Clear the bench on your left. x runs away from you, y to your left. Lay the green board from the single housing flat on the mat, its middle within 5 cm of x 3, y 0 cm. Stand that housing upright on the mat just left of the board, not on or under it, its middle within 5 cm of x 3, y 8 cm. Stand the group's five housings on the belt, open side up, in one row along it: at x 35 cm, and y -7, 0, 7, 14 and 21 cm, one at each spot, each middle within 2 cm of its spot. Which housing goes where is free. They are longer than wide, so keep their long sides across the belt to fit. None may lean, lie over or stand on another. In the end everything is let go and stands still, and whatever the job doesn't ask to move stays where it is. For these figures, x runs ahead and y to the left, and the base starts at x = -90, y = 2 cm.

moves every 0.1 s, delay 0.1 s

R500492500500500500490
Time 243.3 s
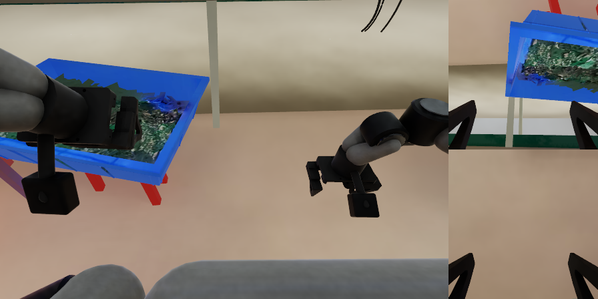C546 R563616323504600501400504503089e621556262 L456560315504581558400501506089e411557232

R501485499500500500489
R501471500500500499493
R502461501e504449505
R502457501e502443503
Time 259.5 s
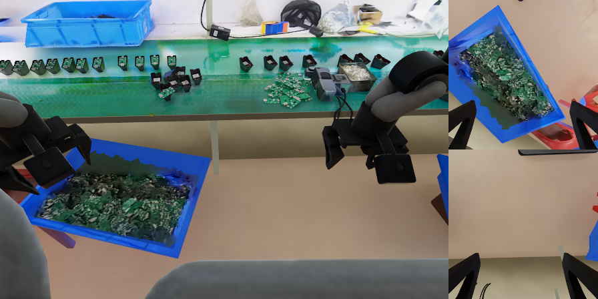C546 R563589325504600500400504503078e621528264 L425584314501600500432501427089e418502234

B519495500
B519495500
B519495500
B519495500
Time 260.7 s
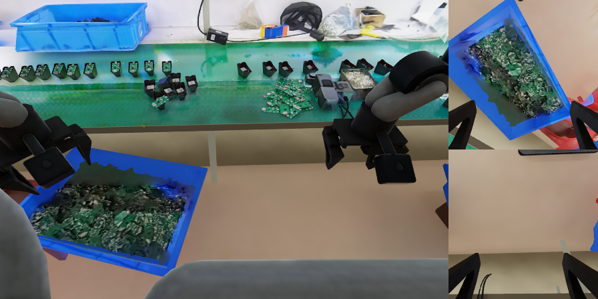C546 R563589325504600500400504502078e621528264 L425584314501600500432501427089e419502234

B520495500
B519495500
B519495500
B519495500
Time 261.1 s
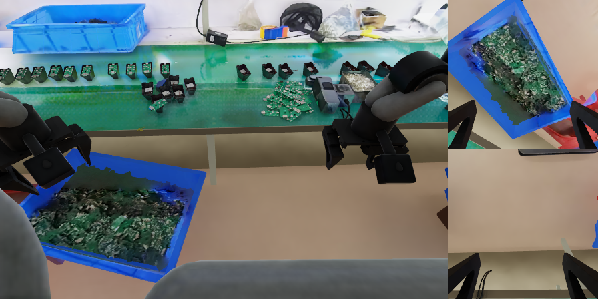C546 R566589322504600500400504503078e624527261 L428584312501600500432501427089e421502232

B519495500
B519495500
B519495500
B519495500
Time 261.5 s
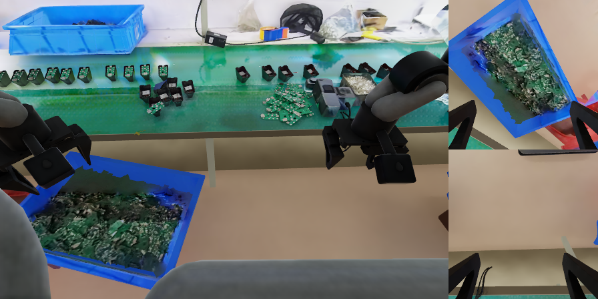C546 R564589324504600500400504503078e622528263 L426584314501600500431501427089e419502234

B519495500
B519495500
B519495500
B520495500
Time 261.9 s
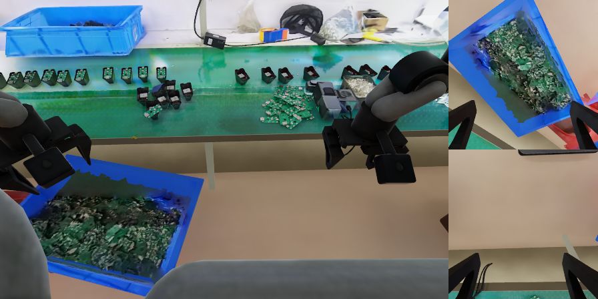C546 R564589326504600500400504502078e623528266 L426584315501600500432501427089e420503235

B520495500
B520495500
B519495500
B519495500
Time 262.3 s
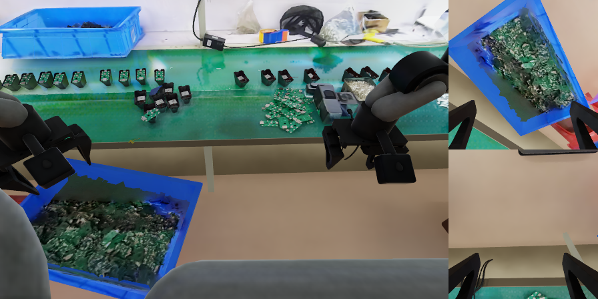C546 R563593324504600500400504503078e621532263 L425588313501600500432501427089e418506233

B519495500
B519495500
B519495500
B519495500
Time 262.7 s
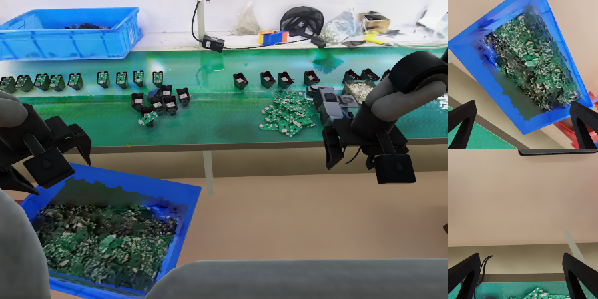C546 R564589326504600500400504502078e622527265 L426584315501600500432501427089e420502234

B519495500
B519495500
B519495500
B519495500
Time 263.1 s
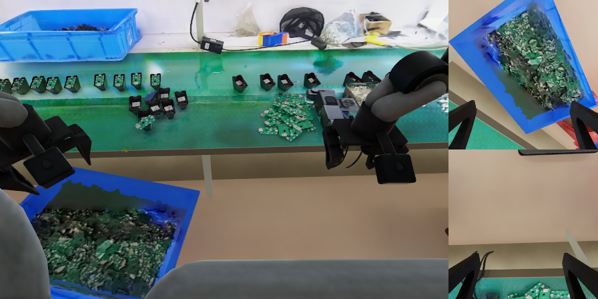C546 R561590326504600500400504501078e619529266 L423586313501600500433501426089e417504233

B519495500
B519495500
B520495500
B520495500
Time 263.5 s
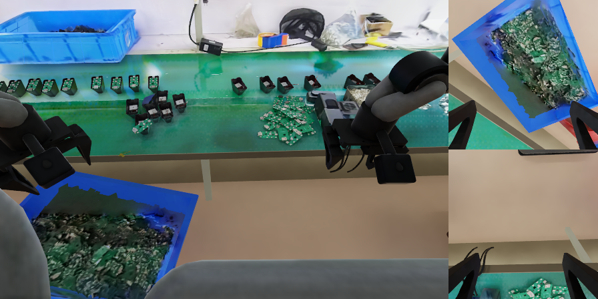C546 R564590325504600500400504503078e621529264 L426585314501600500431501427089e419504234

B520495500
B519495500
B519495500
B519495500
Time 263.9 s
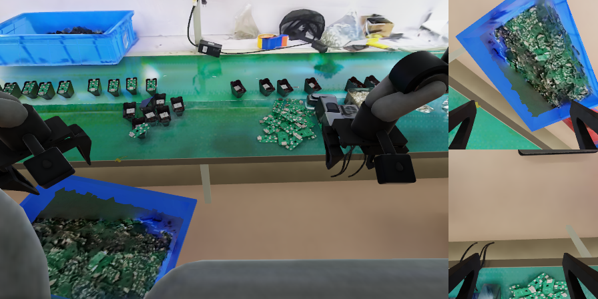C546 R564591325504600500400504502078e622530265 L426586313501600500432501426089e420504233

B519495500
B519495500
B519495500
B519496500
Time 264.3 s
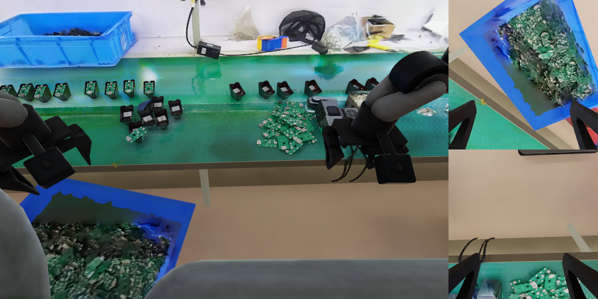C546 R563591326504600500400504502078e621530265 L425586314501600500432501426089e419504234

B519496500
B519495500
B519495500
B519495500
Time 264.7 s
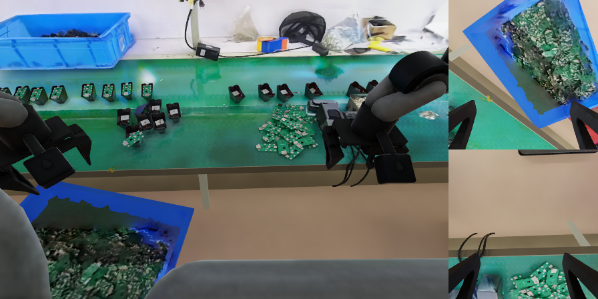C546 R563584327504600500400504503078e620522266 L425579317501600500431501427089e418497237

B520495500
B520495500
B520495500
B519495500
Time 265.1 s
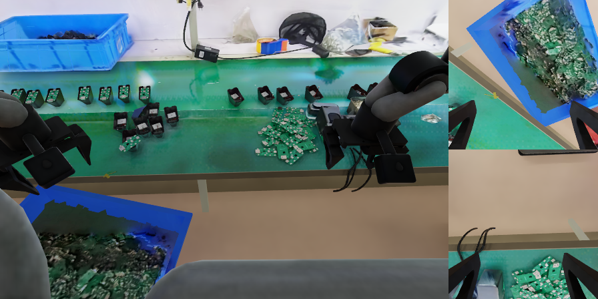C546 R564589326504600500400504502078e622528265 L426584314501600500432501427089e420503234

B519495500
B519495500
B519495500
B519495500
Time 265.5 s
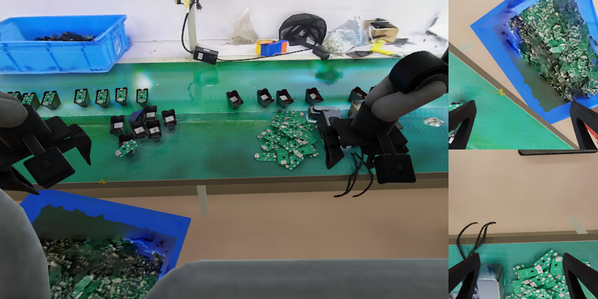C546 R567586323504600500400504503078e624525262 L429581313501600500431501427089e422499233

B519495500
B519495500
B519495500
B519495500
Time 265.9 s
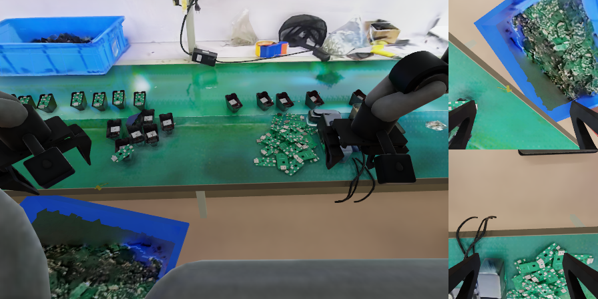C545 R564584325504600500400504502078e622523265 L426579314501600500432501427089e419497234

B519495500
B519495500
B520495500
B520495500
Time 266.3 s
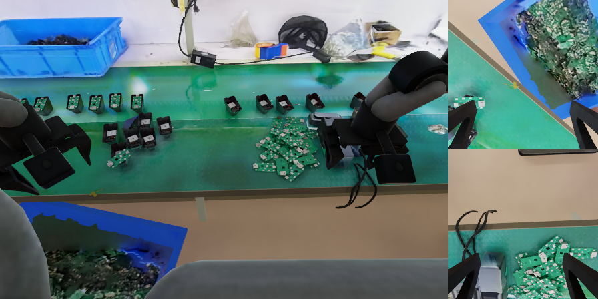C546 R563588324504600500400504504078e621527263 L425583315501600500431501428089e418501235

B520495500
B519495500
B519495500
B519495500
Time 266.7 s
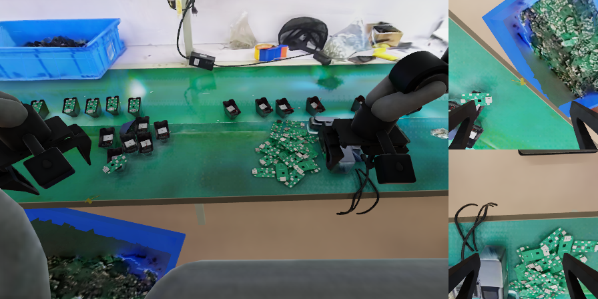C547 R564591322504600500400504503078e621530260 L425586312501600500431501427089e418504232

B519495500
B519495500
B519495500
B519495500
